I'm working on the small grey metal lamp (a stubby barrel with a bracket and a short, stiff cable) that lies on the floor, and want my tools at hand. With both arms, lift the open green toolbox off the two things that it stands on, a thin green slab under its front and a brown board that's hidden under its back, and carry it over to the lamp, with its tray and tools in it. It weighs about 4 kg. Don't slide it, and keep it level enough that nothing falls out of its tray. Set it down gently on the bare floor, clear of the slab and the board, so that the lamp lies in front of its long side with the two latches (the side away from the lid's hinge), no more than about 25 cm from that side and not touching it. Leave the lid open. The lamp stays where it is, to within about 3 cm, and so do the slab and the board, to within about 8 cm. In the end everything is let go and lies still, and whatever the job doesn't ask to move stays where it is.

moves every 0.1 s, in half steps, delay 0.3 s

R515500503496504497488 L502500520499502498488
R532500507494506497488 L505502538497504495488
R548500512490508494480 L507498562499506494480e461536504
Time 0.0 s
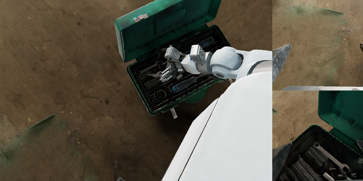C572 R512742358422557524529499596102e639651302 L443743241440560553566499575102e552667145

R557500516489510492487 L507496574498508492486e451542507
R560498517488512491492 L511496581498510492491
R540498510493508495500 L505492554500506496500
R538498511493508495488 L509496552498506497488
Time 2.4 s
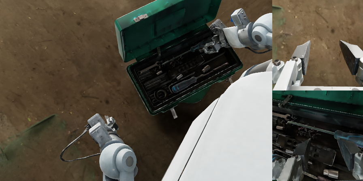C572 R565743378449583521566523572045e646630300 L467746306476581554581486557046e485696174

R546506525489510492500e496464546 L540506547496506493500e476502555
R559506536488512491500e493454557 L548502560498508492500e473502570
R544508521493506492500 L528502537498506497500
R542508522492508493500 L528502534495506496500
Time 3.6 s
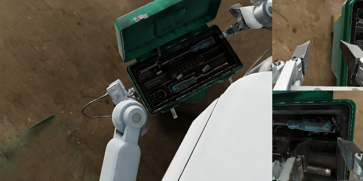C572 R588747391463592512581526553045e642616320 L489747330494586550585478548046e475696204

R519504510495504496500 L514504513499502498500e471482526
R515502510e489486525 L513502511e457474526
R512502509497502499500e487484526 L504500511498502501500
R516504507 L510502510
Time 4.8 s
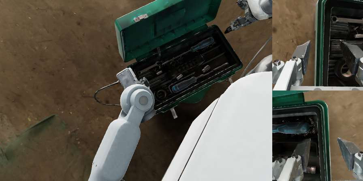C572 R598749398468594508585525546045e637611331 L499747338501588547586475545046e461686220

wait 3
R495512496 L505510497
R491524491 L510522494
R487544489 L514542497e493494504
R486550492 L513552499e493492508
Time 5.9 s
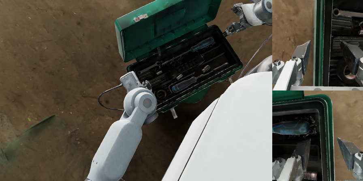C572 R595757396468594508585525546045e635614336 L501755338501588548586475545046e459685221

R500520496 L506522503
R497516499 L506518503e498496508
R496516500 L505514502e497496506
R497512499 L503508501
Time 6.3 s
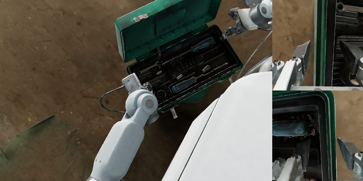C572 R594763395468594508585525546045e632616340 L502761339501588547586475545046e461685222

R499512498 L502510503
R498512501e489504513 L505512504
R498510501e489502513 L505510502
R498504501499500498460 L504504500500500500460
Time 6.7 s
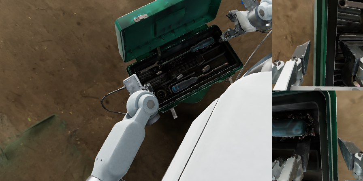C572 R594766395468594508585525546045e630618342 L503764339501588547586475545046e461685223

R500502500499502498460 L503500501502500499460
R498500501500500500465 L503500501502500499464
R496500497498500501478 L500502500500500500479
R496500497498500501478 L500502500500500500478
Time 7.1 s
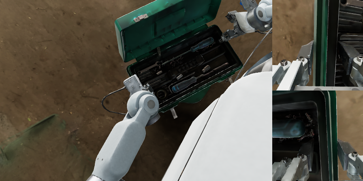C572 R594767395469595508586524545023e629618343 L504765339501588548586475544022e461685223

R496500497498500501478 L500502500500500500478
hold
hold
hold
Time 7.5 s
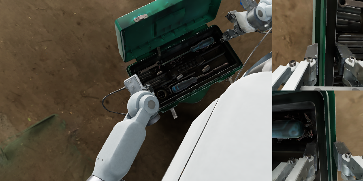C572 R594767395469595507586524545023e629618344 L504765339501588548586475544022e461685223

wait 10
R496498497 L500498500
R496496497 L500496500
R496492497 L500492500
R497488499 L500486500
R496482500 L501476502
R496478505 L501466506
R497470511 L501454513
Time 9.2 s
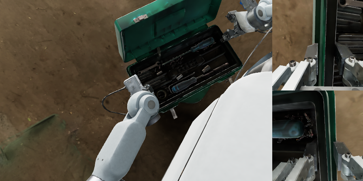C572 R594766394469595506586525545023e629617343 L503765338501588547586475545022e461685223

R496464518 L501442522507500501490
R496458521505502502490 L497434527507500501490
R495456519505502502490 L497432527507500501490
R498462517 L499436526507500501490
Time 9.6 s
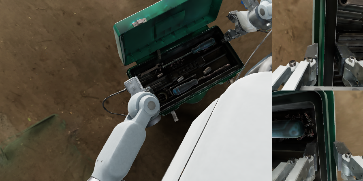C572 R594762392469595505586525545023e631614341 L504763335501589545586477545022e461685223

R498466517 L500440525509500500490
R498474517 L500448525509500500490e483484514
R498478517 L500454525506500499490e481482515
R498486517e508504486 L499462523507502501490
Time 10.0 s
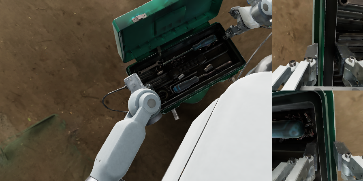C572 R594756392469595505586525545023e634612337 L504756336500590545586477546022e459684223

R498490517e508506489 L502468524507502501490
R498492517 L501470522507502501490
R498492517 L501470522507500501490
R498492517 L501470522507500501490
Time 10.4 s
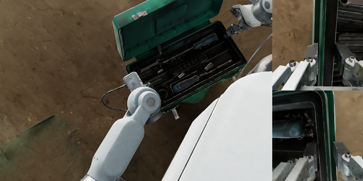C572 R594754392469595505586525545023e635611335 L504754336500589545586477546022e458682224

R498492517 L502476520506500499490
R497494515 L503482514
R496496509 L502490508
R498498505 L505494504
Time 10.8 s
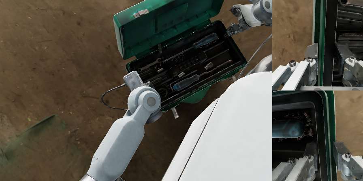C572 R594754393469595506586525545023e635611335 L503752338500589546586476545022e457682225

R497498504 L504496503
L501498502
L501498502
hold
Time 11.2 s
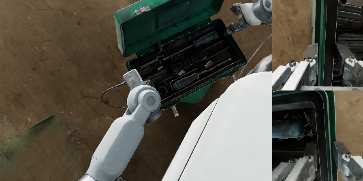C572 R594754395469595507586525545022e635611335 L503751339500588547586476545022e457682225

hold
R496500497 L500500500
R494500497 L497500499
R484500493 L486500496
R474500490 L477500492
R456498483 L458502487
R446498477 L446502482500502500490
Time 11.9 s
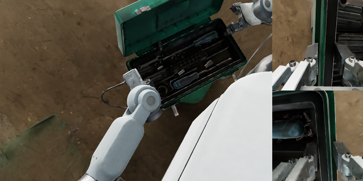C572 R593754395469595508586524545022e635611335 L503751339501588548586475545022e457682224

R433498471 L434502477e456472470
R428498469 L429502476e453468469
R427498468499500503490 L426502475
R426500466 L427504472498502501490
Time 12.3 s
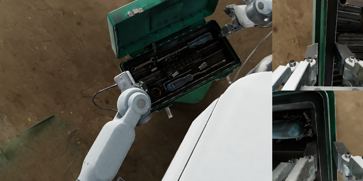C572 R584754391470595508586524545022e635612335 L494750336502588548586474544022e451679219

R427500463498500501490 L426504470
R425500464 L425502473
R425498464499500503490 L425500473e460458470
R424500462 L424500471e458454471
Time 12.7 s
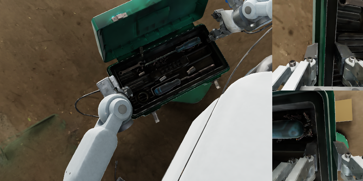C572 R572754386470595508587524544022e635614336 L481751331502588548587475542022e443673213

R425500460e480502530 L423502470499502503490
R426498459498500501490e476500534 L425504469
R427498456 L425506469
R428500453 L424506467e470456471
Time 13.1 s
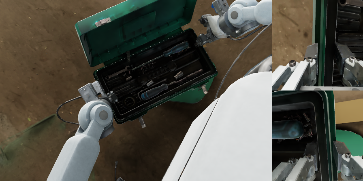C572 R559754381470595509587524542022e632615339 L467750327502588548587475542022e437666206

R425498452 L421504466e468448472
R424496453 L420502467
R425496452 L421504466498500501490
R427498451498498501490 L425504464
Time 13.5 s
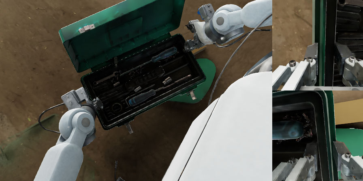C572 R547754375470595510588523541022e626616347 L455750321503588548588475541022e432660200

R429496450 L425504464e480454477
R431496450 L426502466e478450480
R433496450 L429502467
R434494452497496504490 L431502467
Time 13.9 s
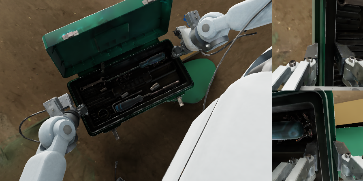C572 R534754368471595510589523540022e617616356 L442751315503588548588475539022e428653194

R439494452 L436502467499498498490
R439494452 L436502467e487460484
R440496451 L438502466e485456490
R441496453499496503490e409490535 L438500466500498500490
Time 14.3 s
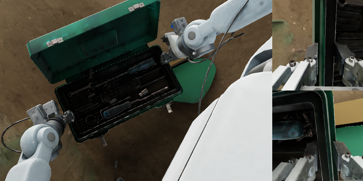C572 R523754362470595510589524539022e602613366 L431751309503588547589476539022e426646191

R441494453e413494528 L436498467
R440492454 L436498467
R442494450 L436500467e492468491
R439494449497496504490 L435498465500498500490e490464494
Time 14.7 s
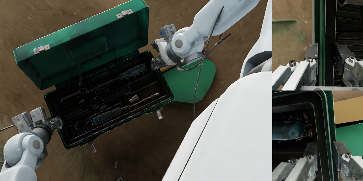C572 R514754356471595511589523538022e586612373 L421751304504588547589476538022e424640189

R435496449 L429500464
R432498449499496503490 L428502462
R433504450 L430510461
R438508455e441532501 L437512464
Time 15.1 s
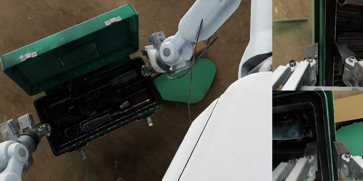C572 R504755348471595510590523538022e571613376 L411751298505588547590476537022e423636187

R451506466500498504490e465528499 L450508475e495482507
R458502471 L457504481502498499490e494480510
R463500475 L462502482
R462498478498496505490 L462500482
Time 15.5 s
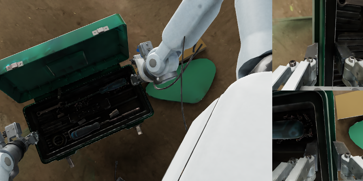C572 R495757341471595511590523537022e559618376 L401754291504588547590476537022e423634186

R464496481498496505490 L466500485
R471496484 L471498489
R471494484 L474496490e495484507
R472492483 L474496490e496482509
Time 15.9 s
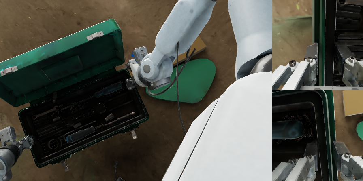C572 R492758338472595510590523537022e554620376 L397755289505588547590476536022e422632187

R471492482 L473496488
R471492484e495512498 L473494488
R474492487e499512498 L476494490
R476492490 L478494494
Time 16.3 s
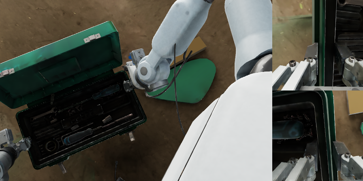C572 R489759336471595510590523537022e552622376 L395756287505588547590476536022e422631188

R480492493 L482494496
R483492494 L485494497e497488504
R484492493 L486494496e497488504
R484492493 L485492497
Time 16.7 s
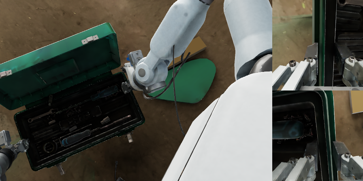C572 R488759335471595510590523537022e552623376 L394756286505588547590476536022e422631189

R484492493 L485492497
R489494492 L487494498
R492494493 L491494500
R495496496 L496496500
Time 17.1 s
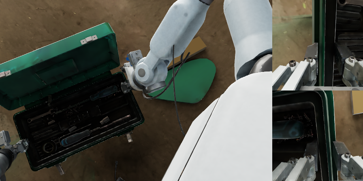C572 R487758335471595510590524537022e552623376 L393756286505588547590476537022e421629189

R496498497
hold
hold
hold
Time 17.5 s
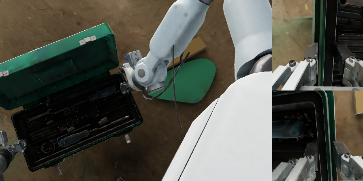C572 R486758335470595510589525538022e551623376 L392755286504588547589476537022e421629189

R498504501 L500506500
R498510501 L500512500
R499524503 L503526501
R504534503 L506538499
R505540502 L508542498
R504538503 L508542498
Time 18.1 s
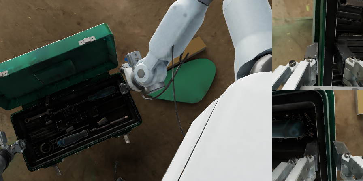C572 R485759334469595510589525538022e550624375 L391756286503588548589476538022e421630190

R502530503 L506532499
R502522503 L506524499
R502514503 L506516499
R502512503 L507514501
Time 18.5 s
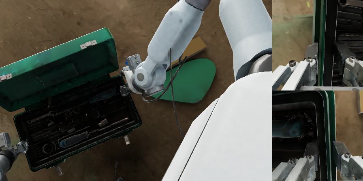C572 R486766334469595509589525539022e548628374 L391763286504588548589476538022e422634192

R502510503 L509514500
R504510503 L508514498
R501510506 L505512502
R500510509 L506512506
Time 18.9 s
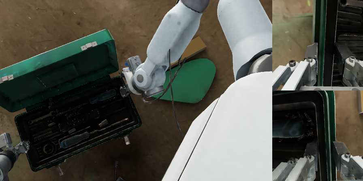C572 R486768334469595509589525539022e547629374 L391764286504588548589476538022e422635193

R500510512 L504512507
R500512512 L504512507
R500512512 L504512507
R500512512 L503512510
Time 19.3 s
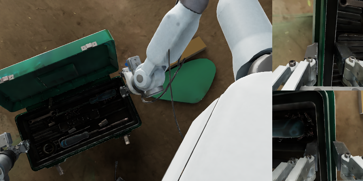C572 R485769335469595509589525539022e547630374 L390766287504588548589476538022e422636195

R500512512 L503512510e500504521
R500512512 L503512510
R500514512 L504512507
R501514511e487502498 L505510509
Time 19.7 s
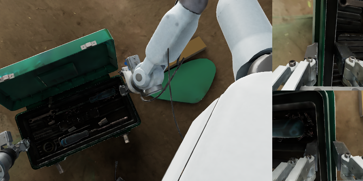C572 R485770337469595509589525539022e546631374 L390767289504588548589476538023e423637197

R500514509e487502498 L506514506
R502512508 L506514506
R505512504 L507514505
R505512502 L510514501
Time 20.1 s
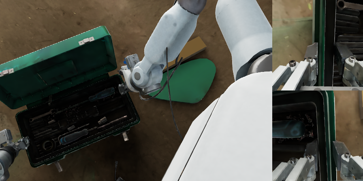C572 R484772338469595510589525538022e546631374 L389768290503588548589476538022e423638200

R505512502 L510516501
R505510502 L509516500
R504508500 L508518498
R504508500 L510518497
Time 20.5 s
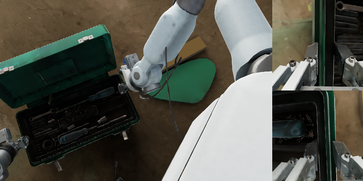C572 R484773339469595510589525538022e545631373 L388768291504587548589475537022e423638201

R504508500 L510518497
R504508500 L510518497
R504508500 L510518497
R504508500 L510518497
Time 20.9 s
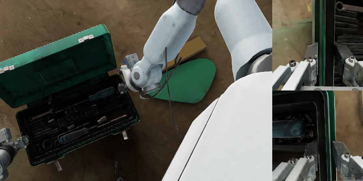C572 R484773339469595510589525538022e545631373 L388768291505587549589475537022e423638201

R504508500 L510518497
R504508500 L510518497
R504508500 L510518497
R504508500 L510518497
R504508500 L510518497
R504510500 L508520498
R504512503 L509522500
R504512503 L507524501
R502512503 L506528499
R501506502499500498525 L503518498496500500524
R500500500500500500525 L500500500500500500524
R500500500500500500521 L500500500500500500521
R514508508501502497505 L498512476496498500506
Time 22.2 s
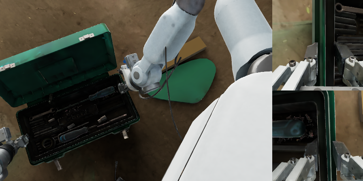C572 R483773340469594510589526538024e545631373 L388766293505587550589474537024e423638201

R519510510 L500526468491498500500
R520512512 L501532465491500500500
R520512512502502495500 L501532465491500500500
R520512512502502495500 L501532465490500503500
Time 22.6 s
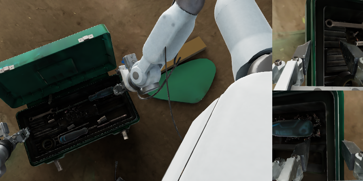C572 R481772338466594509588528539046e545631373 L388762297506585553589472536045e423637201

R520512512502502495500 L500534463490500503500
R520512512502502495500 L503524473493500499500
R520512512502502495500 L499514482
R520512512502502495500 L498506492
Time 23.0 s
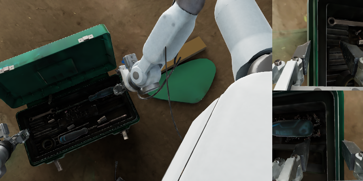C572 R481772338466594509588528539047e545631373 L389765295505586551589473536045e423638201

R520512512502502495500 L499504494
R520512512502502495500 L500504496
R520512512502502495500
R520512512502502495500
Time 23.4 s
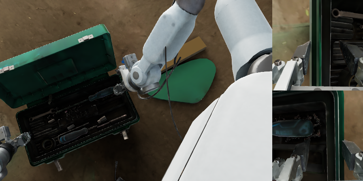C572 R481772338466594508588528539047e545631373 L388766293505587550589473537045e423638201

R520512512502502495500
R520512512502502495500
R527504515502502495500 L495492498
R533494518502502495500 L489486497
R539468521503502494500 L481462495
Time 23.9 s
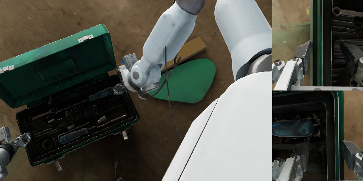C572 R481772338466594508588528539047e546630374 L388766293505587550589473537045e423638201

R549452518502502492500 L478446494
R553444514501502493500 L478436498
R556446510500502491500 L485438502
R560472510499504487500 L492454502
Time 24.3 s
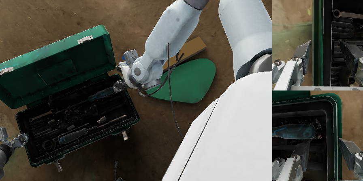C572 R481763340464593509587529539046e550625375 L386761291505587549589473538045e422635199

R553492509500504488500 L495470503
R551512508500504488500 L499486503
R551524508501504486500 L498492501
R549528509501504486500 L498496501
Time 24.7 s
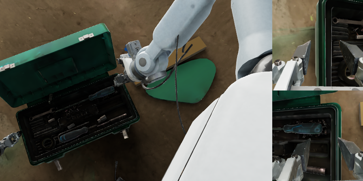C572 R482751341463592509586531540046e557618376 L384752291505587549589474537045e421629196

R547526510500504488500
R547526510500504488500
R549528509499504487500
R533520507500504491500
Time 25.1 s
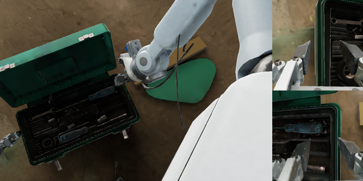C572 R482750341463592509586531540046e558617376 L384752291505587549589473537045e421629196

R519512505
R514506504
R508504502
R503502501
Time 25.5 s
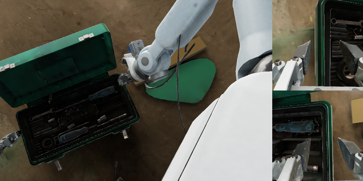C572 R487753342467594510588527539046e559617376 L383751291505587550589474537045e421629196

hold
hold
hold
hold
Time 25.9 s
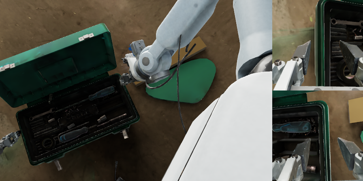C572 R488753342468594510589526538046e559617376 L383751291505587550589473537045e421629196

hold
hold
hold
hold
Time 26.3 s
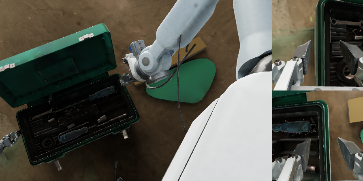C572 R488754342468594510589526538046e559617376 L383751291505587550589473537045e421629196

hold
hold
hold
hold
